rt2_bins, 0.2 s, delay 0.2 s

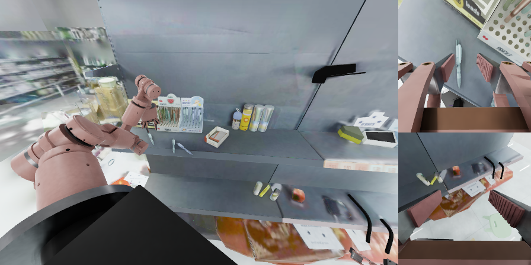R 566 -443 -216, 72 3 -69, 1 -100 -3, 81. L 448 661 64, 16 30 -94, 90 -44 1, 42. Base. Head 34 34. Camera 48 29 529, 67 47 -58, 57 -82 0

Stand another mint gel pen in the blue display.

0 128 128 128 128 128 128 0 126 132 129 128 130 131 113 128 128 128 128 128
